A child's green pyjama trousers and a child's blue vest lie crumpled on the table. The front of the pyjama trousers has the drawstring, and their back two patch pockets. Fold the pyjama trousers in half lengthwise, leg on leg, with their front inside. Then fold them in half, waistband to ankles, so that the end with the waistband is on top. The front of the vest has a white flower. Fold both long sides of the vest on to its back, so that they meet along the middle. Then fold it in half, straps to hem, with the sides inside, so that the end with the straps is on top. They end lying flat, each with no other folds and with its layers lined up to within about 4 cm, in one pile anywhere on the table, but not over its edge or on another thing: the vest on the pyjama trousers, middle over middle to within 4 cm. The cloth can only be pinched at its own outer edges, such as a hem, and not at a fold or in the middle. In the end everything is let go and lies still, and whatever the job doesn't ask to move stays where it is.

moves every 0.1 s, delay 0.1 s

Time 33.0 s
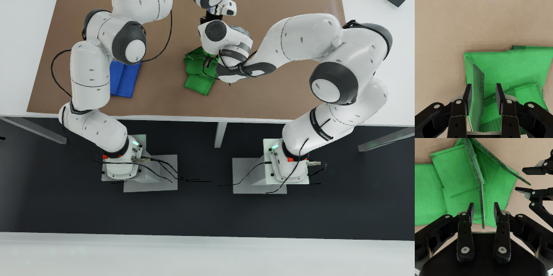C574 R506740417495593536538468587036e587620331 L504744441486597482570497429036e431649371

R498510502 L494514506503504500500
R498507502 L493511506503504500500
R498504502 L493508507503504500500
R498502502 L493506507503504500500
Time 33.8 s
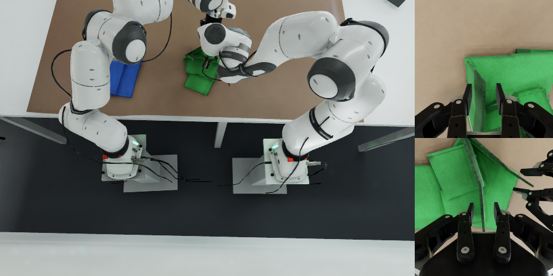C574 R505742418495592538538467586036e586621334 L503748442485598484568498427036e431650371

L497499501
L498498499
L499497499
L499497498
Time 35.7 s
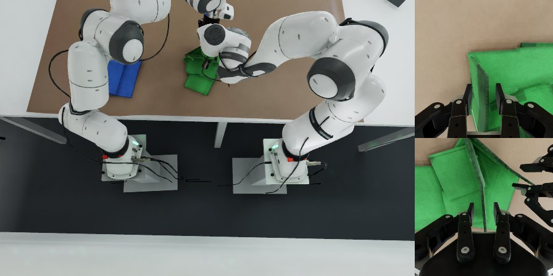C574 R504743417495592538538467586028e586621334 L501747442484598485567500426029e430647370

R503497499501500500480 L498500500500500500478
R503497499501500500487 L498500500500500500487
R503497499501500500487 L499500501500500500487
R504496500501500500487 L499499501500500500487
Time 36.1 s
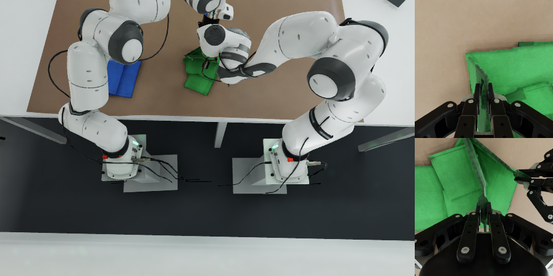C574 R504743417495592538538467586013e586621334 L500747441484598486567500426013e430647369

R504496500
R503496500
R503497501
R502499501
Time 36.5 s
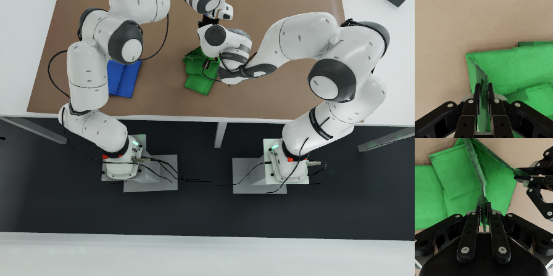C574 R505742417495592539538466586013e587620333 L500747442484598486567500426013e430647369

hold
hold
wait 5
R500478494498499500490 L499477497500496500490
R502456488497499501490 L498453493499493500490
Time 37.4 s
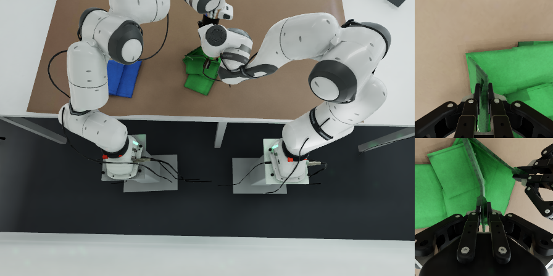C574 R505741417495592539538466586013e587620331 L500747442484598486567500426013e429646369

R506436479497497501490 L496433485499486499490
R512423471498496500490 L496422478498480499490
R517427462498495499490 L495427471498474498490
R521436457497495499490 L494436467497472498490
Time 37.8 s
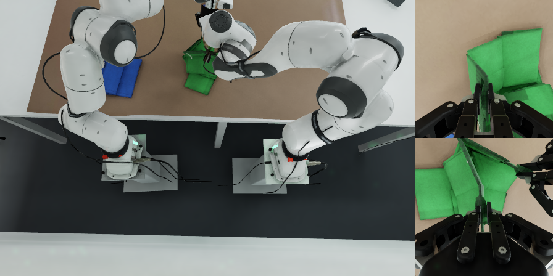C574 R505726414491593535538471588013e591618319 L498730439486598485575501434013e426640364

R523449456496494499490 L493450465497470498490
R522460457496494500490 L491461463497470498490
R521467458495494500490 L490467462497469498490
R520470458495493500490 L489469462497469498490
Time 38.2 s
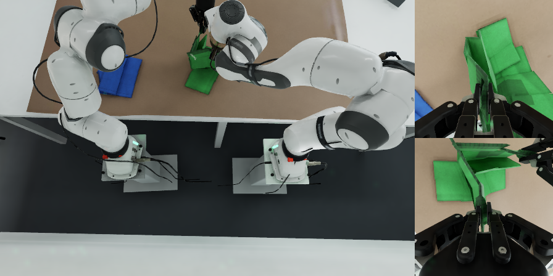C574 R511709403490594533534472590013e600618302 L496713431492598482590499456013e421633355

R519470458495493500490 L489468462497469498490
R518469458495493501490 L488467462498469497490
R518469457494493501490 L488466462498469497490
R518468457494492501490 L488465463498469497490
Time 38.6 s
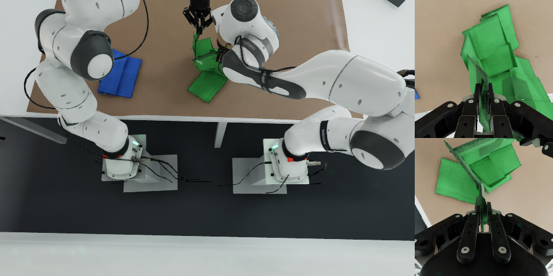C574 R516700394488595530531474592013e608621292 L493704421498598480599498484013e416626344

R517468457494492501490 L489465463498469497490
R516468457494492502490 L489465463499469497490
R516468456495492502490 L490465462499470497490
R516468456495492502490 L490465460499470496490
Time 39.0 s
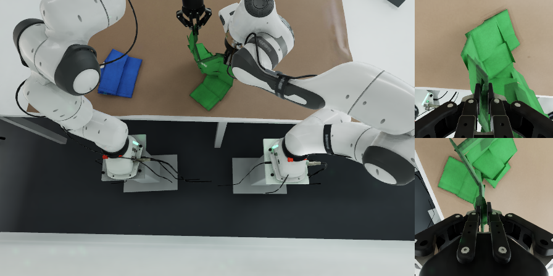C574 R521691384486595526527478594013e617624284 L490694412505598481599498513013e411622332

R515468457495492501490 L491465459498470496490
R514468458494492501490 L491465458498470496490
R512468459494492501490 L492466457498472496490
R510468461494492502490 L494467456498473496490
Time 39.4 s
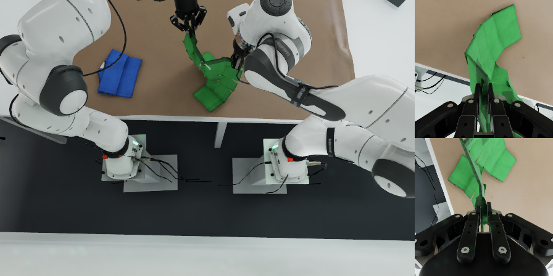C574 R526684376485596524523480595013e624629278 L487685403510598484593497537013e406620319

R508469463495492502490 L495468454498474496490
R508470464495492501490 L496469453499475496490
R508472464495492501490 L498469452499477496490
R507472465495492501490 L499470451499477496490
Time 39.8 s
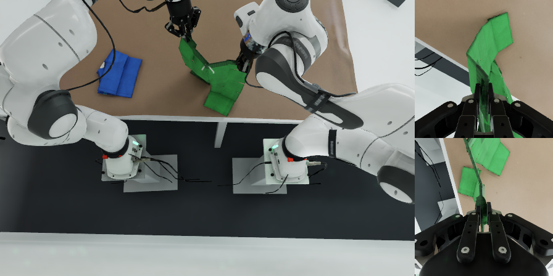C574 R530675367484596521520482596013e629633275 L484676390515598489579495561013e401621304

R507472465495492501490 L499470451499478496490
R507472466495491501490 L499471452499478496490
R508472465495491501490 L499470452499478496490
R508472465495492501490 L499470453499478495490
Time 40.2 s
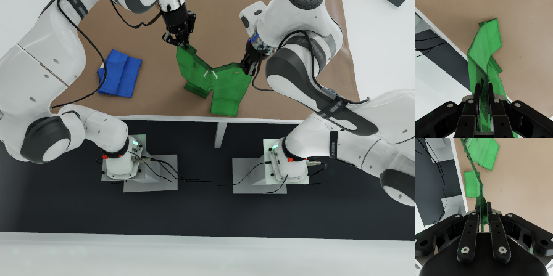C574 R532669360483597519517483597013e632635274 L483670379517598493566494575013e397623292

R508472465495492501490 L499470453499478495490
R508471465495492501490 L499469453499478495490
R508471466495492501490 L500469453499479496490
R508471466495492501490 L500468453499479496490
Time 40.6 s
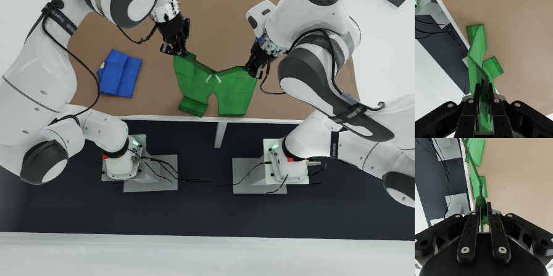C574 R535661352482597517513485598013e636637273 L482662365518598499546493589013e395629280

R508468465495492501490 L501464452499479496490
R508464465495491501490 L501459451499479495490
R508455462495491501490 L502447447499479495490
R508448460495491501490 L503438443499478495490
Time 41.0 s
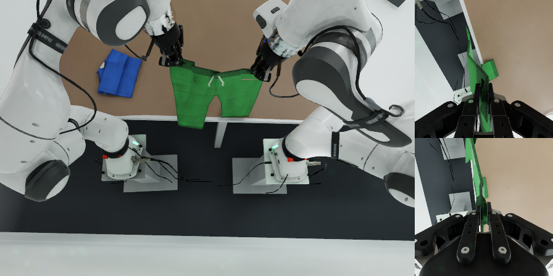C574 R537654346481597515510487599013e637638273 L481656354518598503529492596013e393634271

R507440460495492501490 L505430443500480496490
R505435462495492500490 L507425446500481496490
R501451472495494499490 L507442462499488496490
R496469483494495499490 L507460477498494496490
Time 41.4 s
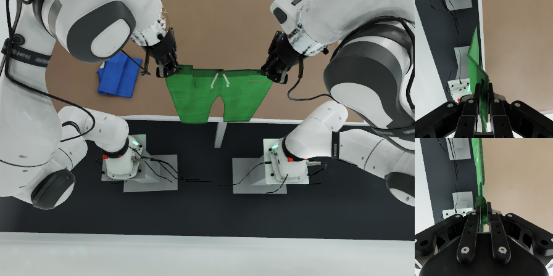C574 R541637335479597514505487599013e637637274 L480639337518598510505489599013e395638266

R492486491494496498490 L506477489497498496490
R491495494494497498490 L506485493496500497490
R492496493494497498490 L506486493495500497490
R494495492495497498490 L505487494496501497490
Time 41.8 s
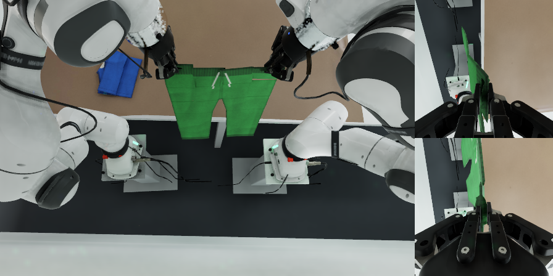C574 R541632334479597513504487599013e636635275 L481634334519598511501489599013e398638266

R495495492496497499490 L503489496497501498490
R497495495497498499490 L502493499
R498497497 L500496500
hold
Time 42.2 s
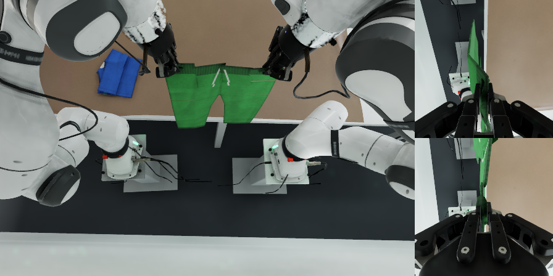C574 R540631332480597509501491600013e635633277 L482631333520598509501491600013e398636267

hold
R502501500 L500501498
R502501500 L500501497
R502501500 L499501497
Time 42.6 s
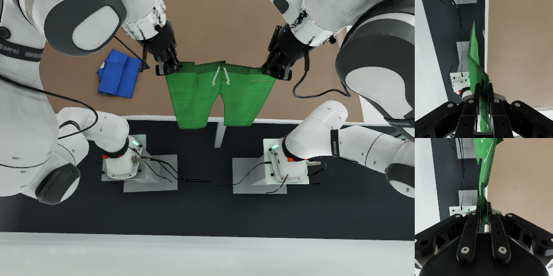C574 R539631332480598508501492600013e634633278 L482631333521598508501492600013e399636268

R501502500 L499502498
R501502499 L499502498
R501502499 L499502499
R501502499 L499502499
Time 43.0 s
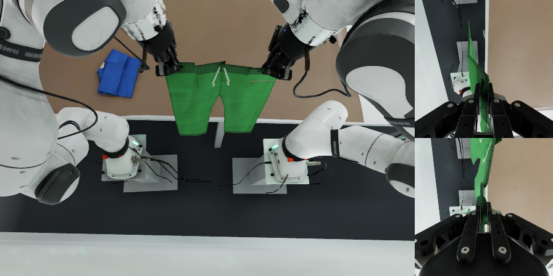C574 R540631332480598508501492600013e634633278 L482631333521598507501492600013e398636268

R501502500
R501502500 L499502501
R501502500 L499502501
R501502500 L499502501
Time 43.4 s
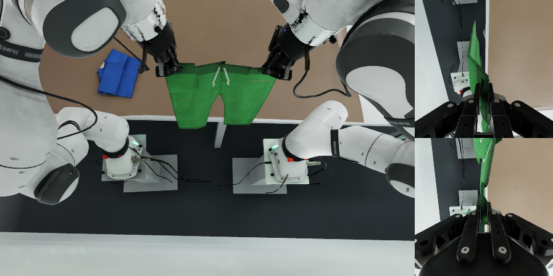C574 R540631332480598508501492600013e634633278 L482631332521598507502492600013e398636268

R501502500 L499502501
L499502501
L499502501
hold
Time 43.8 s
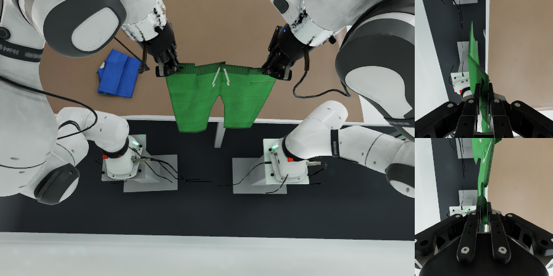C574 R540631332480598508501492600013e634633278 L482631332521598507501492600013e398636268

hold
hold
hold
hold
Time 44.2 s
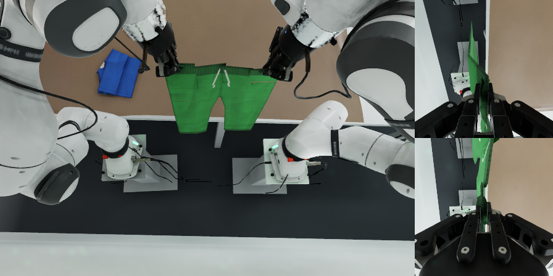C574 R540631332480598508501492600013e635633278 L482631333520598507501493600013e398636268

hold
hold
hold
hold
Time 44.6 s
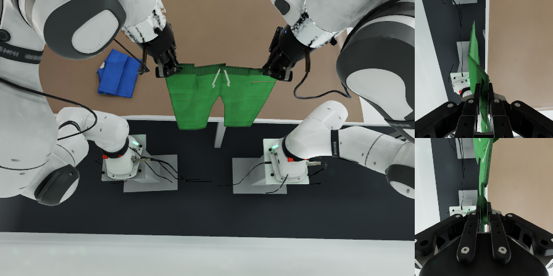C574 R540631332480598508501492600013e635633278 L482631332521598508501492600013e398636268

hold
hold
hold
hold
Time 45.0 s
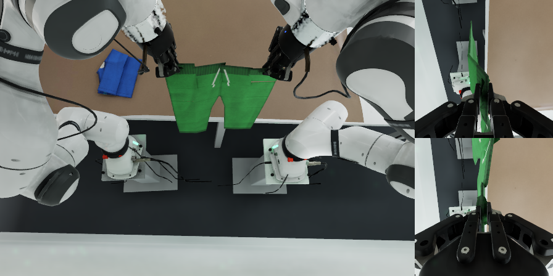C574 R540631332480598508501492600013e635633278 L482631333521597508501492600013e398636267

hold
hold
hold
hold
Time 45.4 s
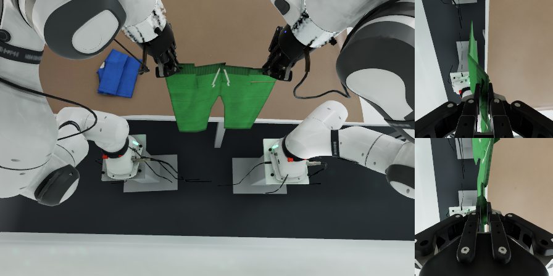C574 R540631332480598508501492600013e635633278 L482631333521597508501492600013e398636267

hold
hold
hold
hold
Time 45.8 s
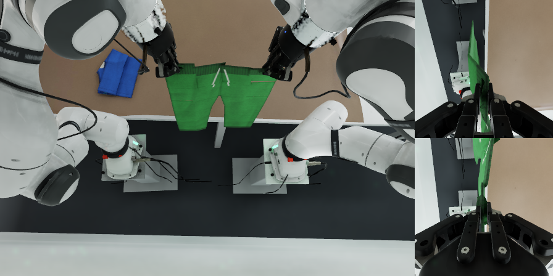C574 R540631332480598508501492600013e635633278 L482631333521597508501492600013e398636267

hold
hold
hold
hold
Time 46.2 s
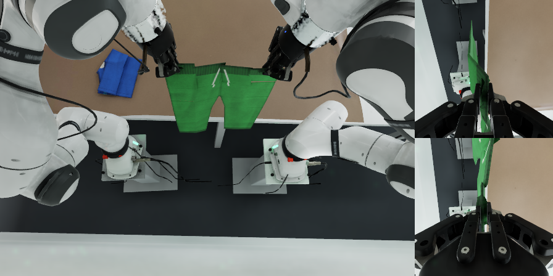C574 R540631332480598508501492600013e635633278 L482631333521597508501492600013e398636267

hold
hold
hold
hold
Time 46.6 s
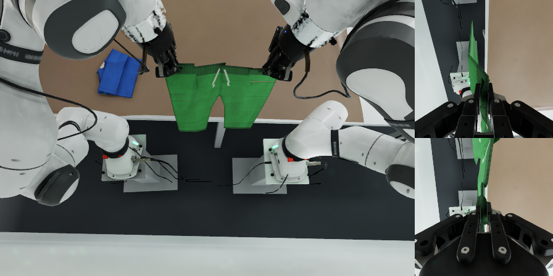C574 R540631332480598508501492600013e635633278 L482631333521598508501492600013e398636267

hold
hold
hold
hold
hold
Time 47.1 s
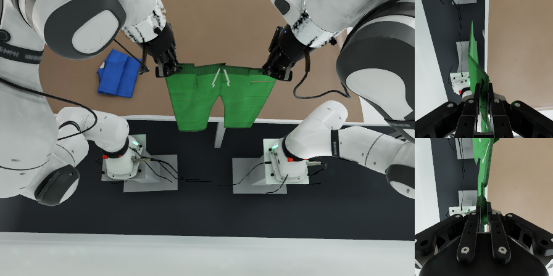C574 R540631332480598508501492600013e635633278 L482631333521598508501492600013e398636267

hold
hold
hold
hold
hold
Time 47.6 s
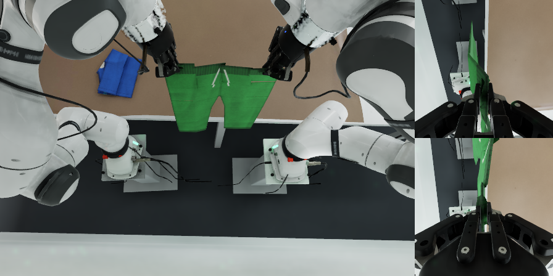C574 R540631332480598508501492600013e635633278 L482631333521598508501492600013e398636267

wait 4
R500509512 L500508512
R500518523 L500518523
R501526533 L501526533
R502531539 L501532538
R504533541 L500533539
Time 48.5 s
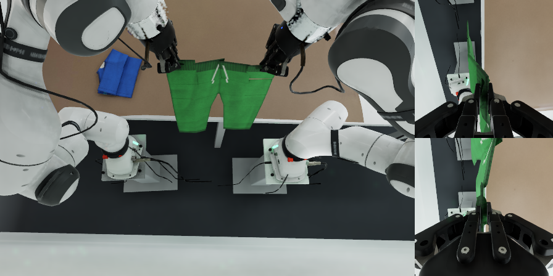C574 R539635338478597507501493600013e635633278 L482635339521597509502491600013e398636268

R505533541 L499533540
R505532540503500498490 L499531540
R505530540504500498490 L500530541500499500490
R505528542505499498490 L500528542501499500490
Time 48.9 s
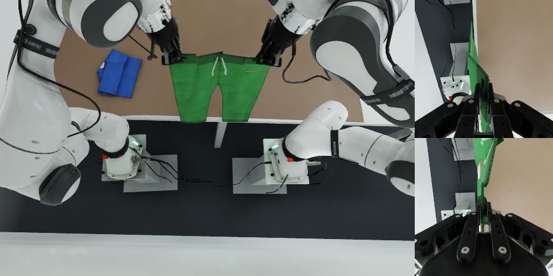C574 R539645350478597506502494600013e635633279 L482645350521597509502491600013e399636268

R504527543505499498490 L501527543502499500490
R504525545506499498490 L501525544503499500490
R504523546507499497490 L502524545504499500490
R503521546508499497490 L502522546505499501490
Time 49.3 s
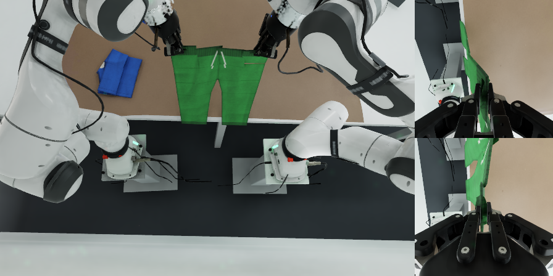C574 R540652362477597510502490600013e634632280 L482652363522597511501488599013e401635269

R503520546508499497490 L502522547506499501490
R502520546508499497490 L502521547506499501490
R503520546508499497490 L502521547505499501490
R502521546508499497490 L502522547505499501490
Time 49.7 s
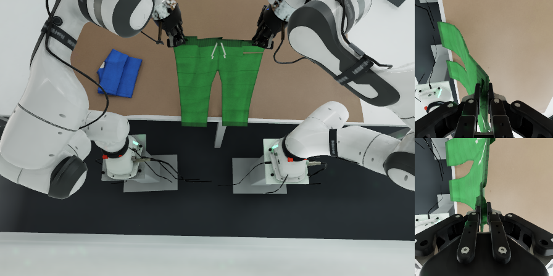C574 R540658376477596516502484599013e632630281 L482658376522596518501482598013e404634271

R502521546509499497490 L502522547505500501490
R502524544509499497490 L502525546506500501490
R502526543510499496490 L501527544507499501490
R502530540511499496490 L501531542509499501490
